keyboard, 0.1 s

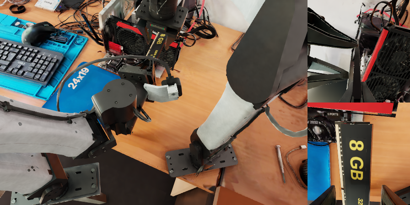R 38 352 376, 0 100 4, 94 1 -33, 47. L 17 373 327, 33 1 95, 27 96 -11, 7. Camera 564, 6 87 49, 100 -7 0

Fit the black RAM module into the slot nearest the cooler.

R> d1 r4 s1 i1 j1 x5 L> k2 l7 x7
